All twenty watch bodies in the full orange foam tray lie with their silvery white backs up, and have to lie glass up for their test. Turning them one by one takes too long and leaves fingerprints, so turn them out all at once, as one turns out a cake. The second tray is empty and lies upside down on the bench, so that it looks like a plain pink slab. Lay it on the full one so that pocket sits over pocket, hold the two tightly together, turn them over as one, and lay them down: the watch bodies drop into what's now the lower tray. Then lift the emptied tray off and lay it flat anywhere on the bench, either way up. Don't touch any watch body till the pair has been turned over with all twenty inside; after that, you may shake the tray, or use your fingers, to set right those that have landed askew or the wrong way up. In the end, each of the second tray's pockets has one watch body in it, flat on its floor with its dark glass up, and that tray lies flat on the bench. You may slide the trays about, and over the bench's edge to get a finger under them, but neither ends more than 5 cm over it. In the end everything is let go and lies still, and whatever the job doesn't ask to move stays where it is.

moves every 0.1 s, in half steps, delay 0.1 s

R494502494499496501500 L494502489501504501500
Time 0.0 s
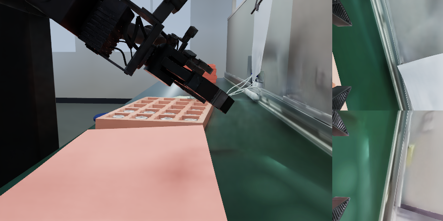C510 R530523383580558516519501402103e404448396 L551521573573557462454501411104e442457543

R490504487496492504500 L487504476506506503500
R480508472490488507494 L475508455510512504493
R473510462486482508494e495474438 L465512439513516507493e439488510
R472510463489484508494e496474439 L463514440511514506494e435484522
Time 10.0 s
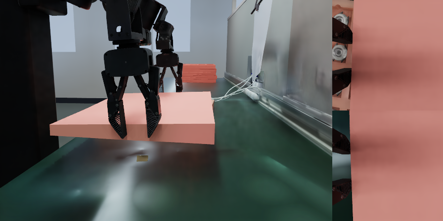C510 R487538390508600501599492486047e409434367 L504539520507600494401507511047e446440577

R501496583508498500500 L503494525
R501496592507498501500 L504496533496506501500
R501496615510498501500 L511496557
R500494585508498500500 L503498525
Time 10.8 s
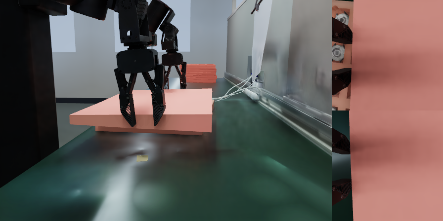C510 R489538413509600501598492484047e412444380 L509538543507600495401508514047e447428588

R497498582510498501500 L501498524496504501500e493486510
R498498589507500501500 L501502530493504501500
R497496610508500503500 L507502552494504503500
R497496582508498503500 L501500524494504503500
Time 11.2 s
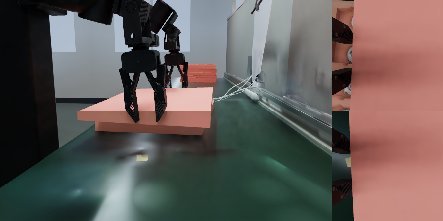C510 R490538424509600502598492482047e413448387 L512538554507600495401508515047e448423592

R498496581507498501500 L501498524
R500496588 L504500530493504501500
R498496612510498501500 L508502554
R497496579508498500500 L503502523496504501500
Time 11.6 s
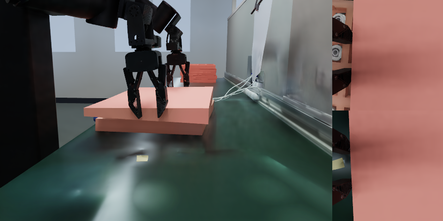C510 R490538436509600502598492481047e416452396 L514538565506600495402507517047e449418594

R497496576507498501500 L503500520494504500500
R500498588e528516543 L507502530493504501500
R501496609507500501500e537516551 L510502550494504503500
R502492576506498500500 L506500520493502501500
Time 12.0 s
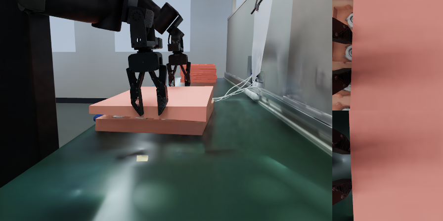C510 R490539448508600502598492479047e419455404 L516539577506600495402507519047e451415596

R505492576506498500500 L508502520494502500500
R502496582506498500500 L508504525492504500500
R501496595507498501500e535508544 L510506535494504500500
R501494569507498501500e535506521 L504504513494502500500
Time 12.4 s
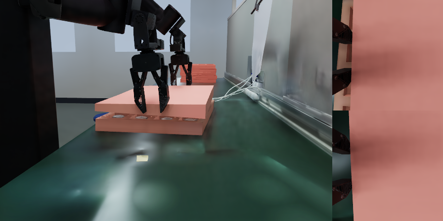C510 R491539459508600502597492478047e423456412 L518539588506600495402507520047e453415596

R505494559506498500500 L506506503494502500500
R501496555 L503506500493504501500
R498494558506498500500 L503508500493502501500
R501492550e531504511 L503506494492502500500
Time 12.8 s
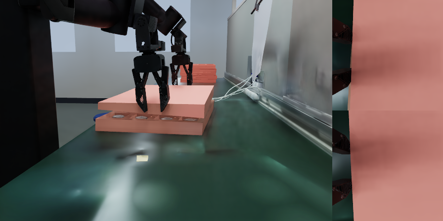C510 R492540466508600502597493477047e428457416 L520539595506600495402506520047e455416595

R500492545e534504506 L501506490492502500500
R507492538504496499500 L500508483493504501500
R501494533 L499508476494504500500
R498492535 L500506477493502499500
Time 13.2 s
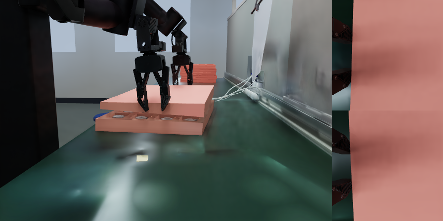C510 R492540470509600502597492477047e432458417 L520540599506600495402506521047e456417594

R498492538506498500500 L499506482492502500500
R500492540506498500500e518500510 L499506484493502501500
R498492535506498500500e520500506 L500506480493502501500
R503490528504496499500 L499506473493504501500
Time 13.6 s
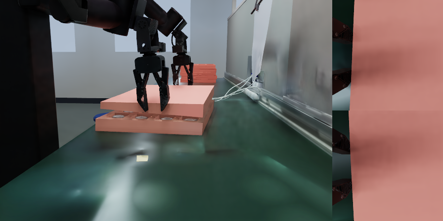C510 R492541473508600503597493476047e433458419 L521540601506600495402507520047e457418594

R500492523 L496508467493504501500
R498492521 L496508465492502500500
R498492521504496501500 L496506467492502500500
R497492523504496501500 L496506467492502500500
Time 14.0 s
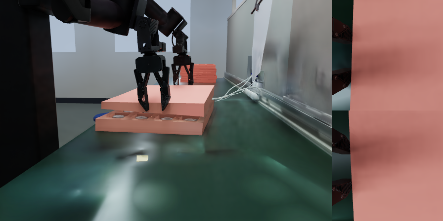C510 R492541473509600502597492477047e435458419 L521540602506600495402506521047e457418594

R497492523506498500500 L496506467492502500500
R497492523506498500500 L497506466493502501500
R496492521507498501500 L496506467493502501500
R497492523506498500500 L497506466493502499500
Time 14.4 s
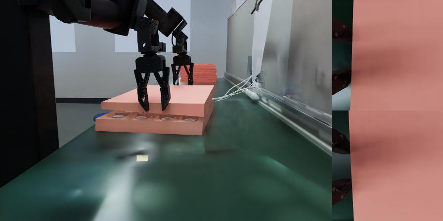C510 R492541473509600502597492477047e435458419 L521540602505600495402506521047e457418594

R497490523 L497506466493502499500
R497490523504496501500 L496504467493504501500
R497490523504496501500 L496502467493504501500
R500492523506498500500 L499504467492502500500
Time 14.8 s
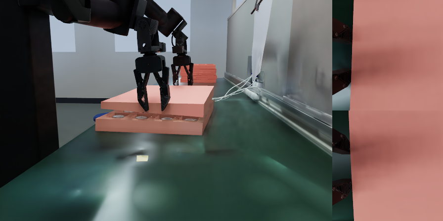C510 R492541473508600502597492477047e435458419 L521540601505600495402506521047e457418594

R498492524506498500500 L499504467492502500500
R498492524506498500500 L497504469492502500500
R498490524506498500500 L497504469492502500500
R498490524506498500500 L497504469494502500500
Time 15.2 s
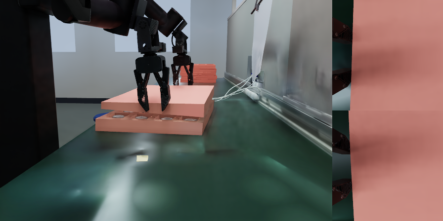C510 R492541473509600502597492477047e435458419 L521540601506600495402506521047e457418594

R498490524506496500500 L497504469494502500500
R498490524506496500500 L499504467492502500500
R498490524506498500500 L499504467492502500500
R498490524506498500500 L499504467492502500500
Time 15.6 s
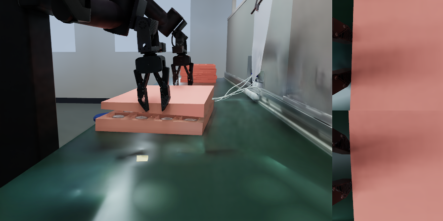C510 R492541473509600502597492477047e435458419 L521540601506600495402506521047e457418594

R498490524506498500500 L499504467493502501500
R498490524506498500500 L499504467493502501500
R498490524506498500500 L499506467493502499500
R498490524506498500500 L496506467493502499500
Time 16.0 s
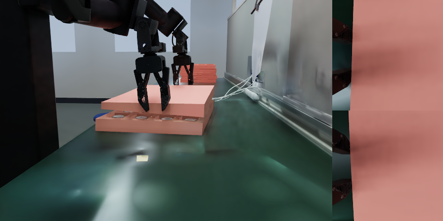C510 R492541473509600502597492477047e435458419 L521540601505600495402506521047e457418594

R498490524506498503500 L494506469493502501500
R498490524506498503500 L497504469493504501500
R500490523506498500500 L502504467492502500500
R498490524506498500500 L499504467492502500500
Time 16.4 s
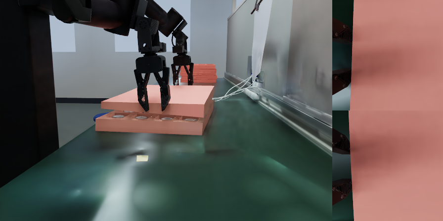C510 R492541473508600502597493477047e435458419 L521540601505600495402506521047e457418594

R498490524506498500500 L496504467493502499500
R498490524506498500500 L496504467493502499500
R497490523506498500500 L496504467493502501500e494510494
R498490524506496500500 L499504467493502501500
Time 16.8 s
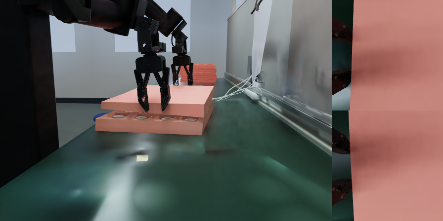C510 R492541473508600502597492477047e435458419 L521540601506600496402506521047e457418594

R498490524506496500500 L499506467492502500500
R498490524506498500500 L496506467492502500500
R498490524506498500500 L496504467492502500500
R497490523506498500500 L499504467492502500500
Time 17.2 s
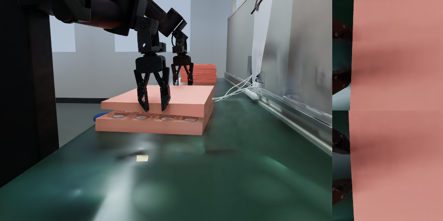C510 R492541473508600502597492477047e435458419 L521540601505600495402506521047e457419594

R498490524506498500500 L499504467492504500500
R500490523506498500500 L499504467492504500500
R498490524506496500500 L499506467494502500500
R498490524506496500500 L496506467494502500500
R498490524506498500500 L496506467493502501500
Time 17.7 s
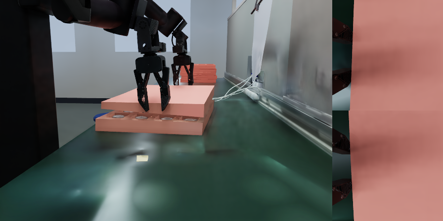C510 R492541473509600502597492477047e435458419 L521540601506600495402506521047e457419593

R498490524506498500500 L496504467492504500500
R498490524506496500500 L499504467492504500500
R498490524506496500500 L496504467492502500500
R498490524506496500500 L496506467493502501500
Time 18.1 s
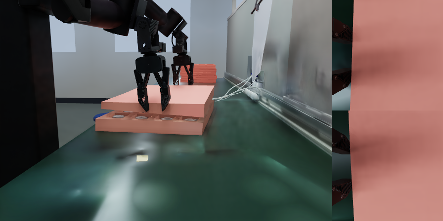C510 R492541473509600502597492477047e435458419 L521540601506600495402507521047e457419593

R497490523506498500500 L496506467494502500500
R497490523506498500500 L499504467493502499500
R497490523504498501500 L496504467492504500500
R498490524506496500500 L499504467492504500500
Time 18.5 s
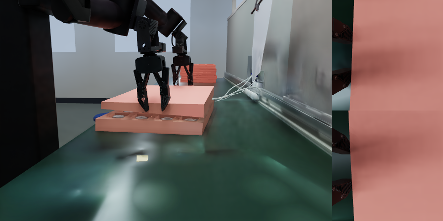C510 R492541473509600502597492477047e435458419 L521540601506600495402507521047e456419593

R500496523506496500500 L499510467493502501500
R497502523506498500500 L496516467493502501500
R494512520 L497526463492504500500
R491518520506498503500 L497532463494504500500
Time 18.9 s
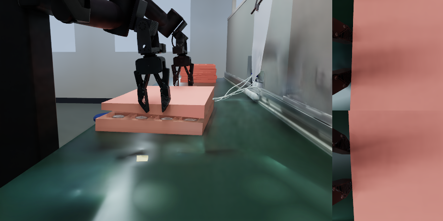C510 R492542473509600502597492477047e434458419 L521542601506600495402507521047e457420593

R494516520506498503500 L499532462494504500500
R496514518 L502528462492504500500
R496506518e508500497 L500518472493502501500
R496502516503500500500e514500494 L500508480
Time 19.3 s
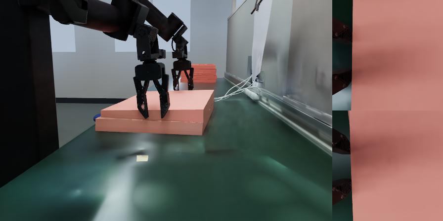C510 R492547472508600502597492476047e434458419 L521546600506600495403507522047e459424590

R497498506 L499504493497500500500
R497498494503496500500 L501502507
R493498476504488501500 L501502524
R489498460504484501500 L505500542497498500500
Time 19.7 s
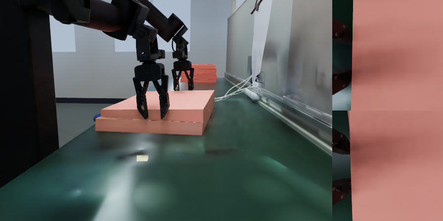C510 R491547472509600504597492478047e435458416 L521547601505600493403507522047e460425589

R485516465500490500500 L501514535
R480528486 L497526520
R476530498500498503500e499500493 L490530501
R480524497e504500490 L492524503
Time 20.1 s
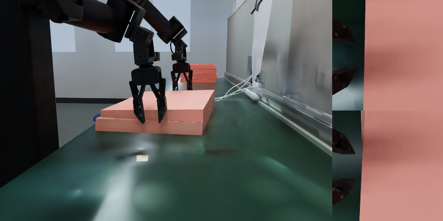C510 R489550468509599506598492484047e433458410 L520550607505600492403507521047e466428586

R493514493 L496514501
R493514493 L497512500
R490514499 L496512499
R489516500 L493514499
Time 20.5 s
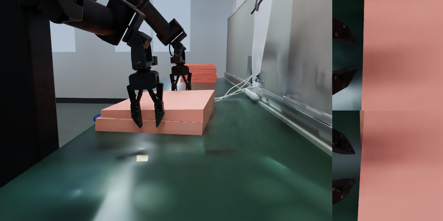C510 R487553467509599505599492485047e434458409 L519553607506600492403507521047e468430583

R489514503 L493514499
R489514500e509500494 L494514500
R489512500e510500493 L496512499e526510480
R499506496 L499506499
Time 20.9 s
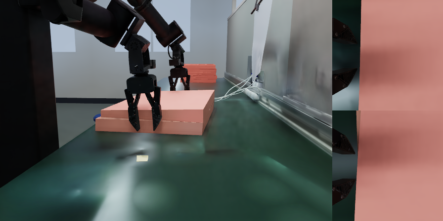C510 R486555468508599506599493485047e434458410 L517555607505600493403507522047e471431581

R499504496 L504502496e514502492
R496502496 Le511500494
R497502497 Le511500494
R497502497 Le511500494
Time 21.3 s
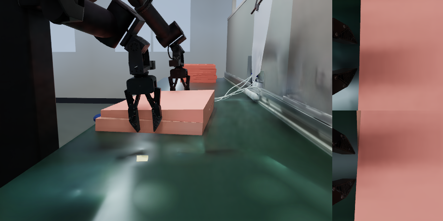C510 R486556468508600505599493485047e434458409 L517556607505600493403507521047e472432580

Le511500494
Le510500496
Le510500496
Le510500496
Le510500496
Le510500496
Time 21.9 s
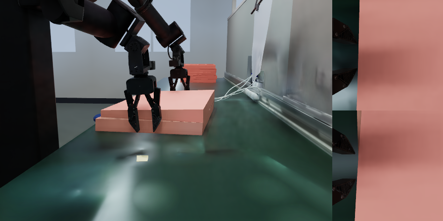C510 R485556468508600505599493485047e434458409 L517556607505600492403507521047e472432580

Le510500496
Le510500496
Le510500496
Le510500496
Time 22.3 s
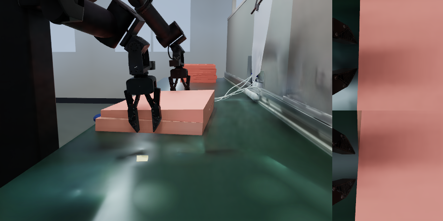C510 R485556468508600505599493485047e434458409 L518556607506600492403507521047e471432580

R501498507 L496500493e487500504
R501498513 L494500486e472500511
R506496528 L492500472e453498518
R508494540 L487500462
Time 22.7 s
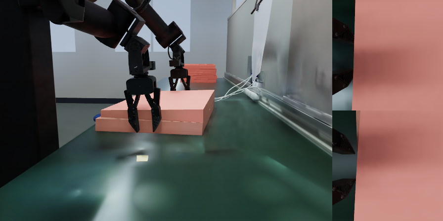C510 R485556469508600505599493484047e435458410 L518556605506600492402507521047e467432582

R510494538 L485500462
R508494534e523500517 L483502463
R507486533e520500506 L486498463493502501500
R507478533506496497500 L492494463493502501500
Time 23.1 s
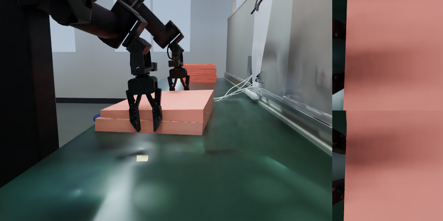C510 R486557470507600502598493483047e437458414 L516555603506600496402507520047e459430585

R498476521507494499500 L487494453492502500500
R493476510508494497500 L483494441493502499500
R486480494508494497500 L466500426492502500500
R477484489507494499500 L458502421492500500500
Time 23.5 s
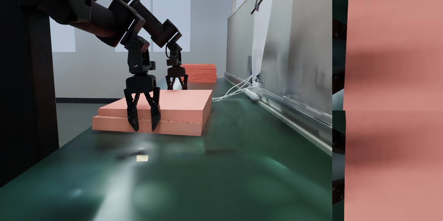C510 R484555467507600502598493484047e437458410 L514554599506600496402507519046e454428587

R476486484507494499500 L452502418492500500500
R477486486508492497500 L452500418493502501500
R476486484508492497500 L452500418493502501500
R475486486508494500500 L455500418492500500500
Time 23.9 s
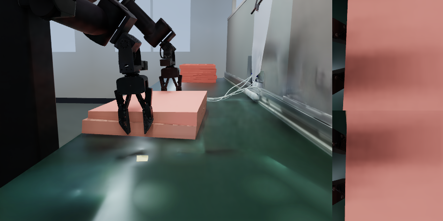C510 R479555457507600502599493486047e432456400 L506554590506600496402507517046e445426590

R473488487508494500500 L455500418492500500500
R476488484507494499500 L455500418492500500500
R475488483507494499500 L452498415492500500500
R473488484510494499500 L452498415492500500500
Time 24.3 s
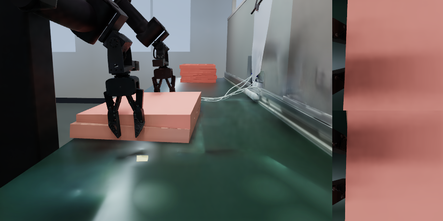C510 R473555446507600501599493488047e427453390 L498554580506600496401507515046e438424590

R473488481510494499500 L451498414492500500500
R472488480507494499500 L452496412492500500500
R470488481507494499500 L452496412493498501500
R469490483508494500500 L452496412492498503500e456510481
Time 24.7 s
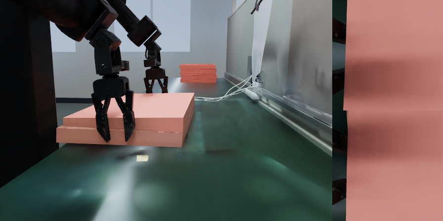C510 R468555436507600502599493490047e421448381 L489554570507600496401507514046e432424589

R470490481508494500500 L451496411490500501500
R470490481508494500500 L452496412490498499500
R470490484508494500500 L454494414492498500500
R470492484508494500500 L451496414493500501500
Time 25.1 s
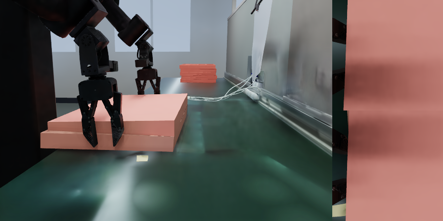C510 R462555425507600502599493492046e417442372 L481554560507600496401507511046e425425586

R472492486508494500500 L455496415492500500500
R472490486508494500500 L455494415492498500500
R472490486508494500500 L457494416492498500500
R472492489507494499500 L457494416490500501500
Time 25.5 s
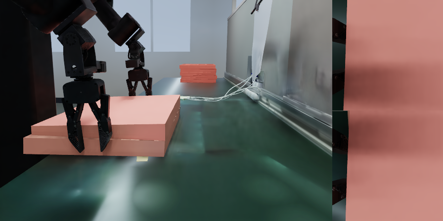C510 R456555415507600502600493494046e415435365 L473554550507600497401507510046e419426582

R482492507507496499500 L472494435492500500500
R483492514508496500500 L478494443492500500500
R487492516511496500500 L479494445493500499500
R484492510510496499500 L476494439492500500500
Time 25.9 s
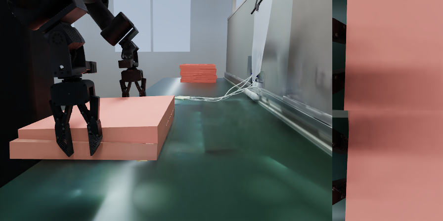C510 R452555408507600502600493496046e414430361 L467554544507600496401507509046e415427579

R489492517508498500500 L482494445493500501500
R489496523508498500500 L487494450493500499500
R493498527508496500500 L490496453493500499500
R491498525508496500500 L490496453492500500500
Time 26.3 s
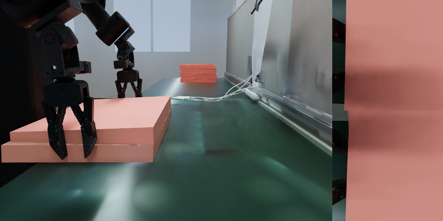C510 R450555404507600502600493496046e413427359 L464555540507600497401507508046e413428577

R490498527510498501500 L487498453492500500500
R490500524508498500500 L486498452490502501500
R490500521508498500500 L483500449490502501500
R490502518507498501500 L482502448490502501500e487508482
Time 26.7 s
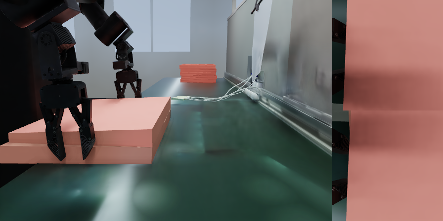C510 R450555404508600504600492497046e413426358 L464555539508600498401508508047e412428576

R490502518506498503500 L482502448489502503500
R490500521 L482498448487500504500
R500500500500500500500 L500500500500500500500
L500500500500500500500
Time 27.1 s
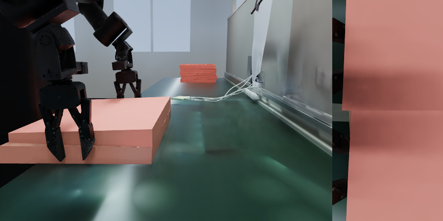C510 R450556404508600504600492497046e414425357 L464555539508600498401509508047e412428576

L499498496
L499498496
R499492493 L500492506
R499486482 L503486514496500501500
R502474459503498500500 L506474534492504500500
R500464446506496500500 L510464552490506499500
R496470453504486493500 L498470547492514494500
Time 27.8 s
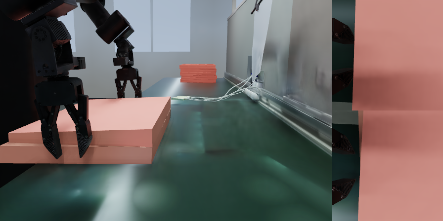C510 R449552399507600507600493497046e415420354 L464552542508599493401508508047e413424580

R487480476506478486500 L487480527492522489500
R475490497507474484508 L473488510490528487508
R470494498507470484508 L472492508492530486508
R470496504509470483511 L472494506492532483511
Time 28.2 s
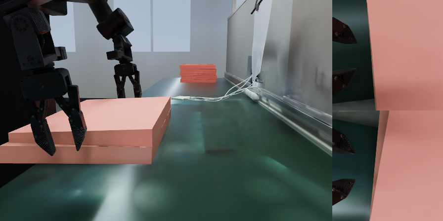C510 R448548396517598513598481512050e417411348 L463548546515597483404519523050e416414588

R470496501507470482507 L472496503492532483507
R469496503507470482510 L472496503490532484509
R469496503506472483507 L472496500490532484507
R470496501506472483510 L475496503492532483510
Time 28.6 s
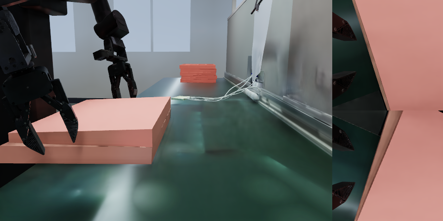C510 R444546397527593524589466530060e418408346 L459546545523593471415534541061e419409592

R472496503509470483507 L472496500489530483507
R473498501509470483509 L473496501489530483510
R475498500507470482507 L475496500492532483507
R477496503506472480510 L479494498490532482510
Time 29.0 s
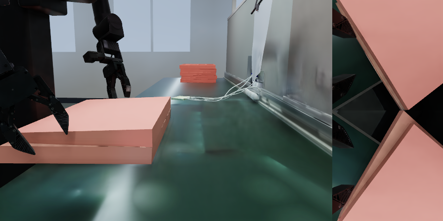C510 R440545398534587536575452545070e417407346 L454545544528587459431548555071e422407594

R477496506507472482507 L480494497489530483507
R476496507507472482509 L480496500490530482509
R479498504507472482507 L482496499490530482507
R476498507509472480510 L482496499490530482509
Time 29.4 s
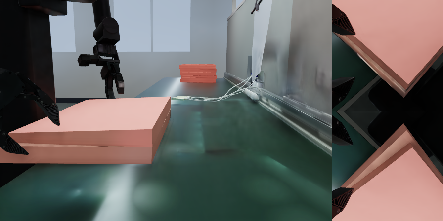C510 R436543400537580548557440556080e417408347 L449543543528579446452561563081e424408594

R477498506509470480507 L483496497489532480507
R477498506507472482509 L484496499489530480509
R482498504507472482507 L484498499490528482507
R480498506506472480510 L484496496490530482510
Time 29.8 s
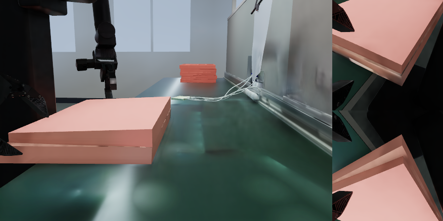C510 R431542401536571561535429562090e415411349 L444542542525570433476571566090e425411593

R482498504507472479507 L484496496489530480507
R479502510510474482509 L484500493487528482509
R479506513509476483506 L480506489489524483506
R482516524510486487500 L483514480487514490505
